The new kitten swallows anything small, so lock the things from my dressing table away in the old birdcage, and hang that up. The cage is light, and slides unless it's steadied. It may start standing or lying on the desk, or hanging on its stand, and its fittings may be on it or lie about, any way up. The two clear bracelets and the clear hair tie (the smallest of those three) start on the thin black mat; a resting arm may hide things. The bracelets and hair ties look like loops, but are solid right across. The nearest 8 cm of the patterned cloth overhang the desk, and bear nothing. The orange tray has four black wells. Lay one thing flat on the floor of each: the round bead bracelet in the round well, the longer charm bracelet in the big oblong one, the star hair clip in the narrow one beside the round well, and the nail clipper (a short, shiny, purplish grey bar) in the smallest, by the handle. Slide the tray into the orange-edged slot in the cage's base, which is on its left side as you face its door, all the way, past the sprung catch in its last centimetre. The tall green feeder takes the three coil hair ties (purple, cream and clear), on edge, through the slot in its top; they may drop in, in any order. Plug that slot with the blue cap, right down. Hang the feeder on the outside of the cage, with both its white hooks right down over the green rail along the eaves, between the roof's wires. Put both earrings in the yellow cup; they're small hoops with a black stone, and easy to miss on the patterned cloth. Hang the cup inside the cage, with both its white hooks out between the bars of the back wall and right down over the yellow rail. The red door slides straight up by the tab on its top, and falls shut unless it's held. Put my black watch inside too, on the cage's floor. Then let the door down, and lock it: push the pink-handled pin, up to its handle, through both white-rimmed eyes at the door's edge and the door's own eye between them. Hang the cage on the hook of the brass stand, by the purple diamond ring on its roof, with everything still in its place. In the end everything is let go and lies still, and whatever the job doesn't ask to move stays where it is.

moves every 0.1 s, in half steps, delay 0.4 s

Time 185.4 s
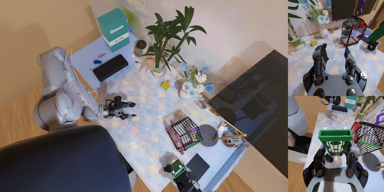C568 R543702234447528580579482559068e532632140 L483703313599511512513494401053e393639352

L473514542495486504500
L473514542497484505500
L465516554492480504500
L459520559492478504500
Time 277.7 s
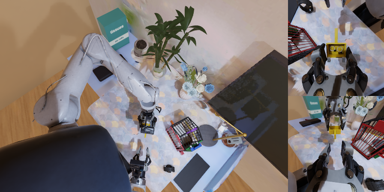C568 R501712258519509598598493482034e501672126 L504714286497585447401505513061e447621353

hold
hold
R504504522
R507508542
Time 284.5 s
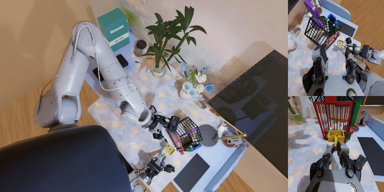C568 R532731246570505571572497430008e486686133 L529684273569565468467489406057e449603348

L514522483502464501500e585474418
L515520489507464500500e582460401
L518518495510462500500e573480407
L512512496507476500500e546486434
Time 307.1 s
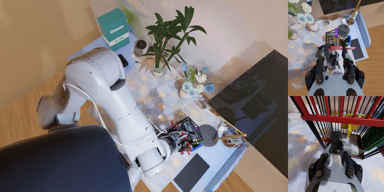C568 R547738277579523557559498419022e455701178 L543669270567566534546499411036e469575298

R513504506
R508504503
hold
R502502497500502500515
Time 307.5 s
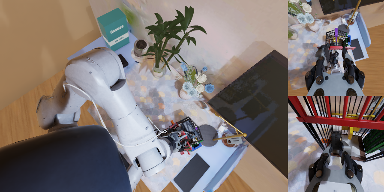C568 R549739279579523557559498419022e457701180 L543669270567566534546499411036e469575298

R502502497500502500515
R501502498500502500511
hold
hold
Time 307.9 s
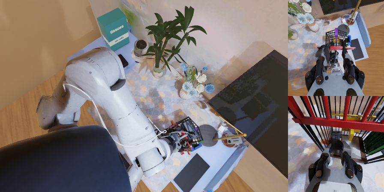C568 R550740279579523557559498419025e458701181 L543669270567566534546499411036e469575298

hold
hold
hold
hold
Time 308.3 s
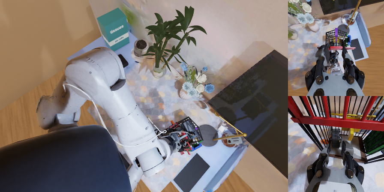C568 R550740279579523556558498419035e457701182 L543669270567566534546499411036e469575298

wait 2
R483496483500498500500
R462492466
R452496450499488502500 Le485482472
R453496442499480502500 Le482476463
R462496439497482500500 L503526502
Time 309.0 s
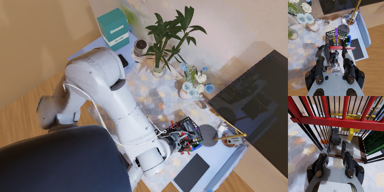C568 R549739278580522556558498419035e456701179 L543669270567566534546499411036e469574297

R469498444497486500500 L502558501
R478500462500490500500 L497558500
R491502481 L497558500
R496502495 L500568500
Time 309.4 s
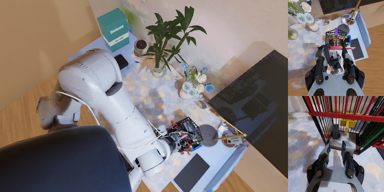C568 R541737269573523564566498425035e452700167 L543670270568565534546499411036e469574293

L500566500
L500558500
L500552500e529542511
L499546502e528544520
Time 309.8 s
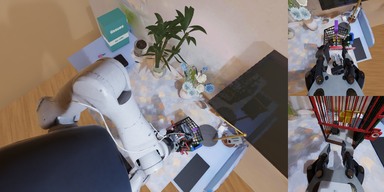C568 R538737264571522567569498428035e451698160 L543681270568565534546499411036e474579291

L498538499
L498530499
L500518500e508518510
L500514500e509518516
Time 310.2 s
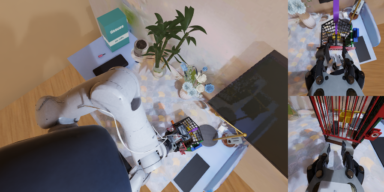C568 R538737264570522567569498428035e451698160 L543693270568565534546499411036e480588291

L500516500
L501516498
L500516500
L500516500e505514506
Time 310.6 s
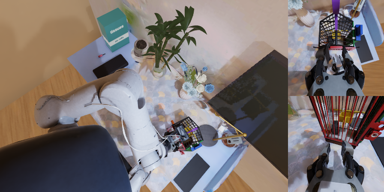C568 R538737264570523567569498428035e451698160 L543697270567565534546500411036e483593293

L500516500e506516509
L498512499
L500504497497500500519
L500502497497500500519
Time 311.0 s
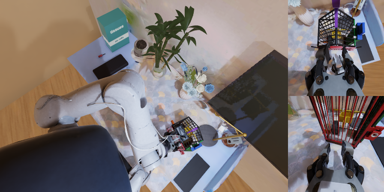C568 R538737264570523567569498428035e451698160 L543699270567566534546499411036e485596295

L500502497499500502514
hold
hold
hold
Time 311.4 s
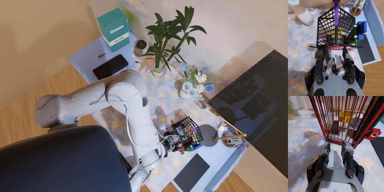C568 R538737264570523567569498428035e451698160 L543701270567565534546499411052e485599296

hold
hold
hold
hold
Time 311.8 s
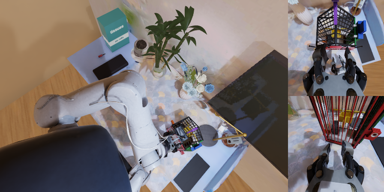C568 R538737264570523567569498428035e451698160 L543701270567566534546499411054e485598296

hold
L479480495499502502478
L456460489499502504478
L464462489499504502487
L469478517500512510500
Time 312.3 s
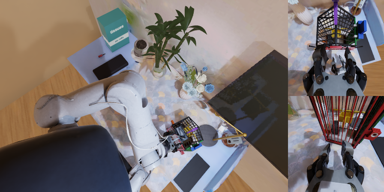C568 R538737264570523567569498428035e451698160 L543701270567566534546499411054e485597295

L462490547501518520500
L469490551503514517500
L468492553503514517500e455452532
L463492557501518523500e443442529
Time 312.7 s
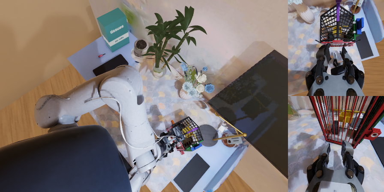C568 R538737264570523567569498428035e451698160 L535696269565570530542501409033e481591299

L473488557503514517500
L473488557501514516500
L464494558501520520500
L471492555503514517500e452462513
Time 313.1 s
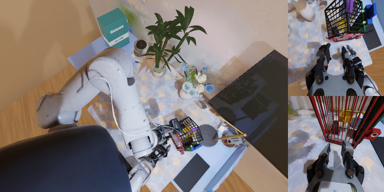C568 R538737264570523567569498428035e451698160 L528694280557579523528507404033e473583309

L468494556503514517500e455466505
L463494560503518519500
L467496557503514517500
L468500553503516517500
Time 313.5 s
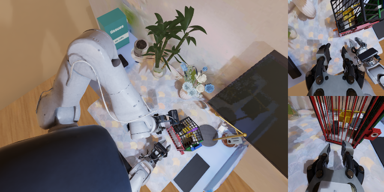C568 R538737264570523567569498428035e451698160 L523693289550585517517510402033e463576314

L458508556503518519500
L463508552503514517500
L463512550504516515500
L459518552504518515500
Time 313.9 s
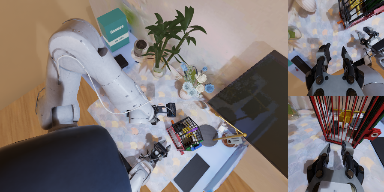C568 R538737264570523567569498428035e451698160 L516692300540591513502513401033e455571316

L456520552503516517500e488504521
R502478501499504502500 L454524548503518517500e492508521
R503454500498508503500 L455530547504518515500
R502438501499508502500 L451534546504518515500
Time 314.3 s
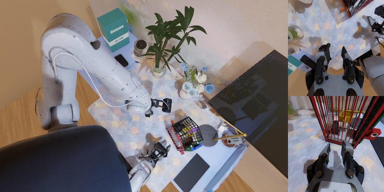C568 R538737264570523567569498428035e450698160 L507695311528595510484515402033e451569317

R500462503 L470520528501510508500
R500458503500506500500 L470522528501510508500
R502444501499510502500 L461532534502518511500
R502424504502510501500 L449540542504518515500
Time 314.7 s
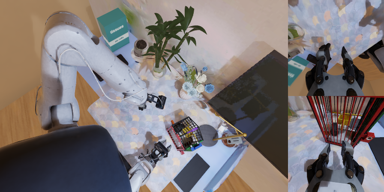C568 R538732263572525565567498426035e449698160 L499700320520598509471515406033e450570320

R500448503502506501500 L466528528502512511500
R500448503502508501500 L466528528503512510500
R500442500498510503500 L460534536504518512500
R502426504500510503500 L447540541502518514500e514524522
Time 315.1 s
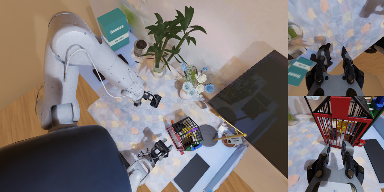C568 R538722263575526561563497423035e447697161 L492705327513599509459514410033e452572321

R503446502502508501500 L466526528501512508500e506518519
R503474502e509504504 L484512509e501508508
R502494501e522506489 Le502502501
R504470501500502500500 L479516517501508506500
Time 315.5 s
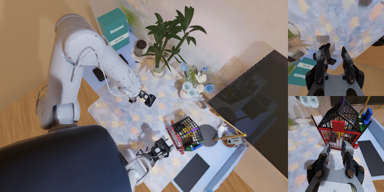C568 R538710263578529555558497419035e446697164 L484712335505599511446512417033e455575323

R503470502e519506504 L479516517501508506500e508510506
R505478503e527508497 L488508506e505506503
R502498501e534508487 Le502502501
Re535506485 Le502502501
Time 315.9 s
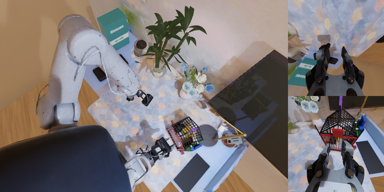C568 R538706263579529554556498417035e447698165 L481714337503599511443511418033e456577325

R504470501498504499500 L481516516501510506500
R505470503e522508510 L481516516501510506500e511512505
R504478505e533506499 L487510508e505506503
Re539506486 Le502502501
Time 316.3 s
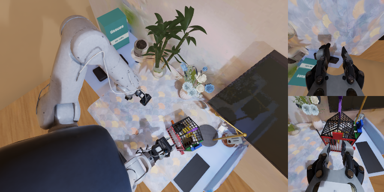C568 R538703264580529553556499417035e452699164 L479715338502599511442510419033e457578325

Re540504484 Le500500500
R502472501499504502500 L481516516501508506500
R503472500e529506511 L481514516501508506500e509512504
R502474504 L483510510501504506500
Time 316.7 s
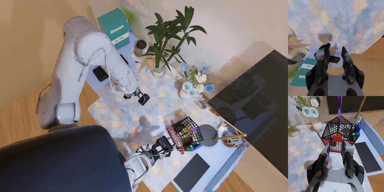C568 R539699264581529551554498416035e457700164 L477717340499599511438509422033e458580326

R502492501e528502495 L495504504e502502501
Re536502491 L496502502e500502503
R511476505500504500500 L479512519501510506500
R509478504e532504517 L479512519501510506500e507510505
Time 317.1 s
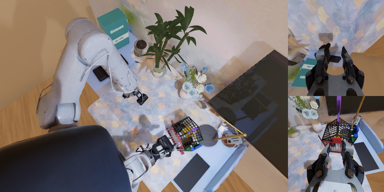C568 R539696264581530550553498415035e461701165 L475719342497599512435507424033e459581327

R515460510502506501500 L466520528503510507500
R510476507e529504521 L479514519502508504500e508512506
R515458510503506500500 L466518528503512510500
R524456514500506500500 L461520541502520511500
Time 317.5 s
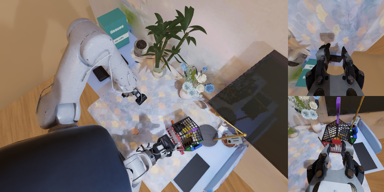C568 R540693264582531548551498414035e466702166 L473720345496599513431506428033e460582327

R536446522503506502500 L449522552504524512500
R538450519503506502500 L453518550505522511500
R538452519503508500500 L453514550503522510500
R538454519502508501500 L454510556503524510500
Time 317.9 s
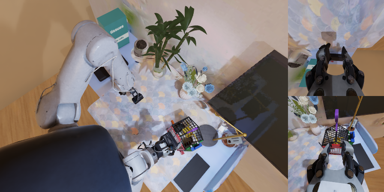C568 R543687265584532545548496413036e470702173 L468724350492599515424504435033e462585328

R533458519e511490561 L456506552503522510500
R521472512e494494540 L459500552501524508500
R507492505 L460496557503526507500
L462496554503522507500
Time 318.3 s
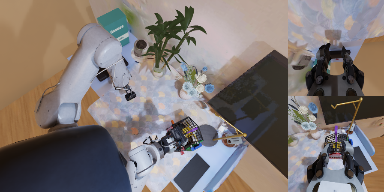C568 R551678269585534541544496410036e474702185 L458727362488597520412499452033e464590330

L462496551503522507500
Re491500506 L460494557503526507500
Re488500506 L459492552503522507500
L460492553503522507500
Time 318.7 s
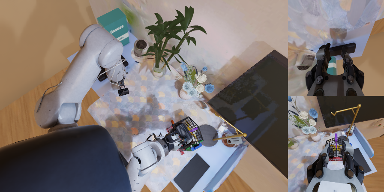C568 R553674271585533540544497410036e474701192 L450727372486596524405494469033e464592332

L460494557501526506500
L460494553501524506500
L459494552503522507500
L458494556501526508500
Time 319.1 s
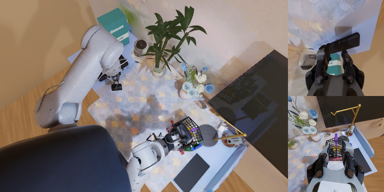C568 R553674271585533540543498410036e473701192 L445725382487595527402491485033e464594333

L462494551501524508500
L460498553503524507500
L458502556503528507500
Re488498506 L460502547503522507500
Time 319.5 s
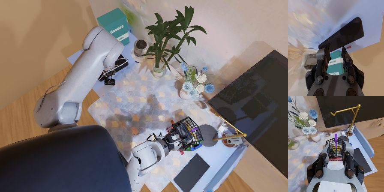C568 R553674271585533540543498410036e473701192 L438724392489595530401487504033e464598336

Re488498506 L461508548503522507500
L459514555501528508500
L462512544501522508500
L463518542503522507500
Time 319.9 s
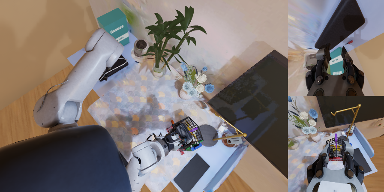C568 R553674271585533541544497410036e472701192 L430724404491594534405482524033e462605340

L463524550501528506500
L462522540500522507500
L463522542503524507500
L464528548503530507500
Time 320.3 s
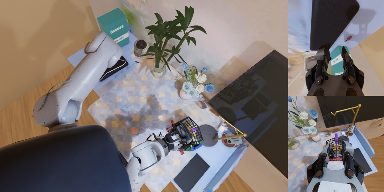C568 R553674271585533540543498410036e471701193 L424727413494593537412477541033e460614345

L461524538501522508500
L465524536500520507500
L472526537501522506500
L471524534501520506500
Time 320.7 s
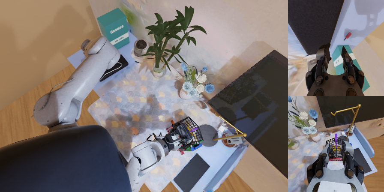C568 R553674271585533540543498410036e471701193 L417731423497592539423473557033e455624349

L480518522500516503500
L483514517500512503500
L485514514499510502500
L488512514499508502500
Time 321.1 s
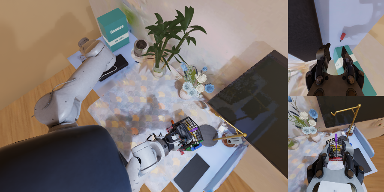C568 R553674271585533540543498410036e471701193 L411736430499591541434469568033e448633352

L488508511500506503500
L491508509499506502500
L493508507500506500500
L490508508500506500500
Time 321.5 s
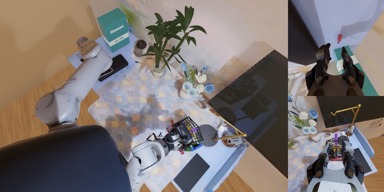C568 R553674271585533540543498410036e471701193 L409738433500591541439468573033e444638353

L491508506499506502500
L494506505e484498506
L499504502e489494505
hold
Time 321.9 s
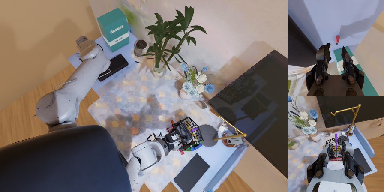C568 R553674271585533540543498410036e471701193 L407739435501591541443467575033e441640354

hold
hold
hold
L499506502
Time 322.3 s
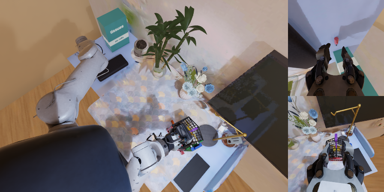C568 R553674271585533540543498410036e471701193 L406740436501591541445467577033e438641354

L498510503
L498510503
L497512505
L497514505
L496512502
L498510503
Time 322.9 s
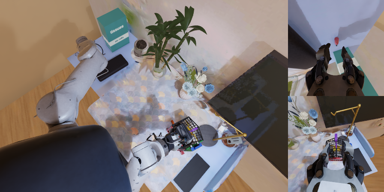C568 R553674271585533540543498410036e471701193 L407741437502591541445467577033e437642354

L497512505
L497512505
L498512503
L498512503
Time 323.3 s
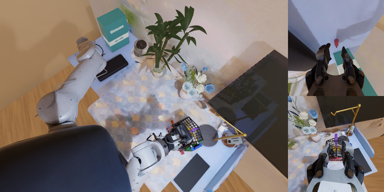C568 R553674271585533540543498410036e471701193 L406744438502591541445467577033e435644354

L498510503
L497512505
L498512506
L498510503
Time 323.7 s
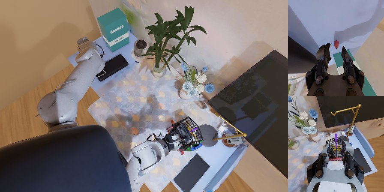C568 R553674271585533540543498410036e471701193 L406746439502591541445467577033e433646354

L498512503
L498514503
L498512503
L497510505
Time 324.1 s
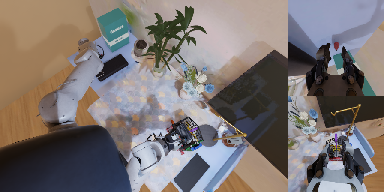C568 R553674271585533540543498410036e471701193 L406748440502591541445467577033e430648354

L498512506
L499510504
L497506500
hold
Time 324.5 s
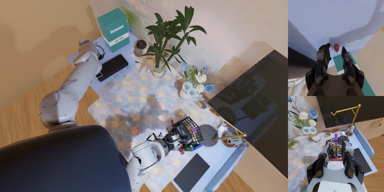C568 R553674271585533540543498410036e471701193 L406750441502591541445467577033e428651354

L500500500
hold
hold
hold
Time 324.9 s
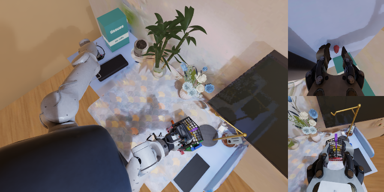C568 R553674271585533540543498410036e471701193 L406751441502591541445467577033e426652353

L500500500500500500475
L500500500500500500475
L500500500500500500486
L500500500500500500493
